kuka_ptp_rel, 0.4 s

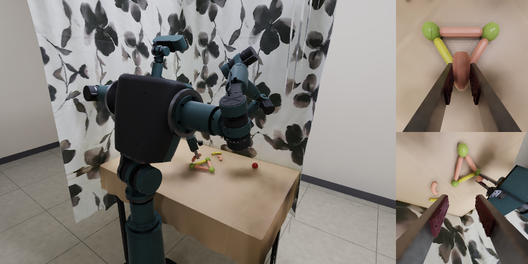R joints 36 116 62 65 76 79 92, 435 -68 190, -19 57 -80, -83 34 44, 33. L joints -99 -128 150 -108 34 115 3, 334 49 78, 23 -21 -95, -66 -75 1, 16. Camera -573 -728 656, 72 61 -34, 65 -76 0

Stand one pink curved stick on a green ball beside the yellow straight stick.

R: GRIP(33.8)
L: PTP_REL {A1 0.42, A2 0.47, A3 -0.22, A4 0.11, A5 0.09, A6 -0.60, A7 -0.18}
L: GRIP(2.0)
